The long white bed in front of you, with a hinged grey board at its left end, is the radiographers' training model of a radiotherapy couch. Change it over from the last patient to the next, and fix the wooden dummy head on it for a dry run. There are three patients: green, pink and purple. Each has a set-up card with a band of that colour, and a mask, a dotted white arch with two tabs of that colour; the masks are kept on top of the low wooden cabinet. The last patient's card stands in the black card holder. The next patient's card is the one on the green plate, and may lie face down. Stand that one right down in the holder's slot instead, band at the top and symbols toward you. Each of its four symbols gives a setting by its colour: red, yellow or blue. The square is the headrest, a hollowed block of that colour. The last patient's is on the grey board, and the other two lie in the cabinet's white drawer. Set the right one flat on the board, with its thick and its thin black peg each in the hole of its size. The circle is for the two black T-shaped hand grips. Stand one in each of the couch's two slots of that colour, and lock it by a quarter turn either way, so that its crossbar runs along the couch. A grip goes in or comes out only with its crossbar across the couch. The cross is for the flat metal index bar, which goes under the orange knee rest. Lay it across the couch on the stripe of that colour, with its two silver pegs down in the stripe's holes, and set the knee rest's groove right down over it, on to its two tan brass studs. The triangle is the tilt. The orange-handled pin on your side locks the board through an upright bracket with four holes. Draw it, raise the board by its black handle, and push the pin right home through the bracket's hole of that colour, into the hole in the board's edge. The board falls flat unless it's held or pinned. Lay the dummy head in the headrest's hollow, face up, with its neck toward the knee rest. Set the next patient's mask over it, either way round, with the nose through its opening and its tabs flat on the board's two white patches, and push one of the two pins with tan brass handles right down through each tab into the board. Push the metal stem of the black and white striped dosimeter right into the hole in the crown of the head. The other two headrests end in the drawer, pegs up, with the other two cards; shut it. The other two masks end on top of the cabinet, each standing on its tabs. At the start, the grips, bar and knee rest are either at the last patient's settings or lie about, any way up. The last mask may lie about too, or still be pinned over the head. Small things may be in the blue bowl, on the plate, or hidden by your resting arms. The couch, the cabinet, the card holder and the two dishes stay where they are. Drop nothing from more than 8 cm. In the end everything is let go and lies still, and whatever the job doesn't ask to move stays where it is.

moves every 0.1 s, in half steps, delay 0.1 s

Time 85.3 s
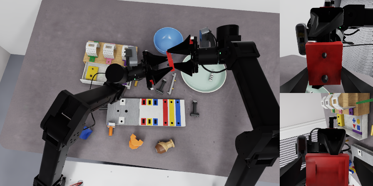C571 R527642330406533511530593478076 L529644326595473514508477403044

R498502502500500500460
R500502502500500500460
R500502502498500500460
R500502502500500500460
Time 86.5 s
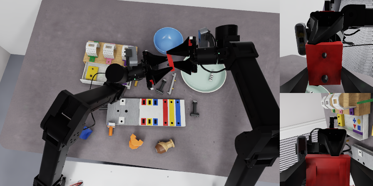C571 R526642330406533511530593478060 L529644327595473514508477403044

L500498500500500500511
hold
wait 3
L480506496
L459512494
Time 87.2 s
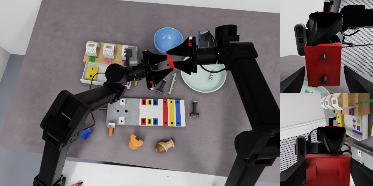C571 R526642331406533511530593478060 L528644326595473514508476403056

L445510495
L443506495
R493504495501500488490 L442486501
R485512487504500478490 L439470511
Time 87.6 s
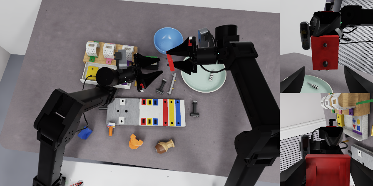C571 R526642331407535511532592479060 L518646325595474514508476403056

R480514482504498476490 L441462517
R476516478504498476490 L444466523
R476522478504498474490 L444468527
R474522478504498474490 L447468531
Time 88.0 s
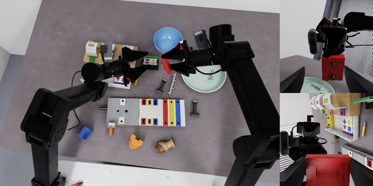C571 R522645328413547512545587482060 L508640329595473515508477403056

R470526475504500474490 L447468533
R467530471504500472490 L447470535
R466528475504500474490 L447472535
R466528475504500476490 L447476537
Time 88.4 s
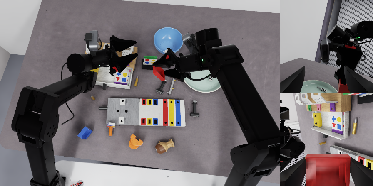C571 R516649323422562512560579485060 L497633336595472514508478403056

R468530475504502474490 L447478541
R470526477506502473490 L449480539
R468526477506502473490 L447486541
R468530475506502471490 L446490545
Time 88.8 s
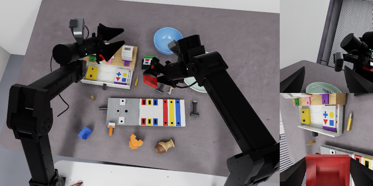C571 R508654318433573514572568489060 L487627344595472514508478403056

R470528477504502474490 L450496543
R465532473506502471490 L470500523
R461538467507502465490 L491504507
R472528476504502476490 L502506500
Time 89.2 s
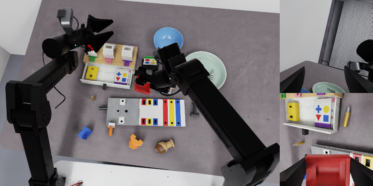C571 R501659312448584516584554492060 L479625350595472514508478403056

R472530474504504474490 L502506502
R471542472505506467490 L502506502
R478532478504504474490 L500506502
R472532474502502474490 L500506502
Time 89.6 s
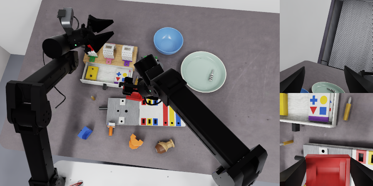C571 R493665306462590519592540495060 L480626350595472514508477403056

R474536478505504465490
R486532483504504472490
R484530473502502474490
R486526483506504473490
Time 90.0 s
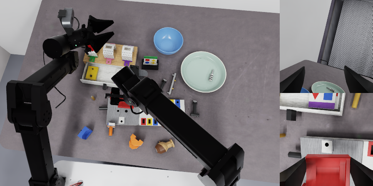C571 R486670301476595521597525497060 L480626350595472514508477403056

R491530487506504471490
R490530481504502474490
R499526488504504476490
R503522494504504478490
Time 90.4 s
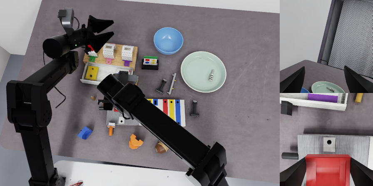C571 R483675299490597524599511498060 L480626350595472514508477403056

R505518493502504480490
R505516492502504482490
R508512495503504488490
R508514495501502492490
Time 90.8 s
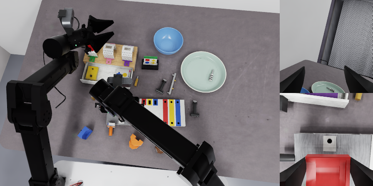C571 R481678298499597526600502497060 L480626350595472514508477403056

R506516497501502494490
R506518497501502494490
R504514500
R506510499
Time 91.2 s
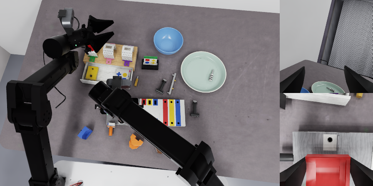C571 R481679297500597526600501498060 L480626350595472514508477403056

R508506501
R508504501
R508506501
R508506501
R506506499
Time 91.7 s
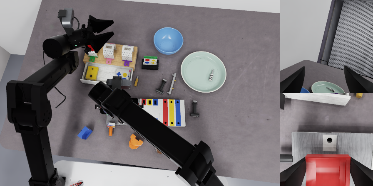C571 R481680297501596526600500497060 L480626350595472514508477403056

R504504498
hold
hold
hold
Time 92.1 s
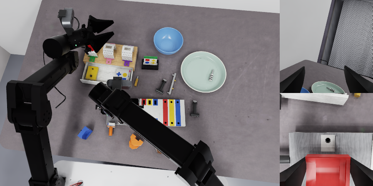C571 R482680297502596526600499496060 L480626350595472514508477403056

hold
R500500498
R500502496
R500504496
R500504498
R498504502
R496504504
